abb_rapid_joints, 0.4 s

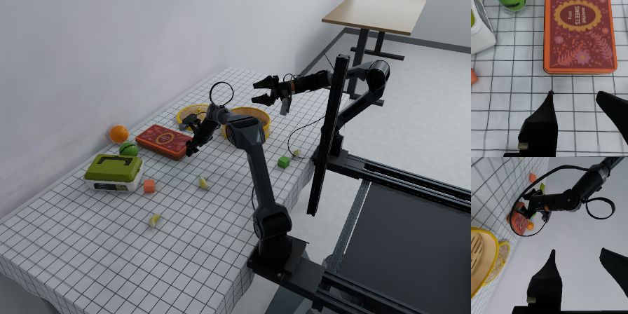R joints -3 56 -25 -71 -44 -52, 279 -158 260, 76 65 -5, -19 30 93, 73. L joints -39 128 -102 27 48 -53, 457 21 53, 50 2 -86, -1 -100 -3, 74. Camera -213 932 875, 37 -70 -61, -88 -47 1
T_ROB_R: MoveAbsJ [-2.9,56.3,-25.0,-70.8,-44.2,-52.2], vmax, fine, tool0;
T_ROB_R: g_MoveTo 73.4;
T_ROB_L: MoveAbsJ [-38.9,127.6,-102.4,27.2,47.8,-53.4], vmax, fine, tool0;
T_ROB_L: g_MoveTo 73.8;

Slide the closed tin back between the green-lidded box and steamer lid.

T_ROB_R: g_MoveTo 74.1;
T_ROB_L: MoveAbsJ [-42.6,116.4,-95.4,30.0,49.8,-57.4], vmax, fine, tool0;
T_ROB_L: g_MoveTo 74.7;
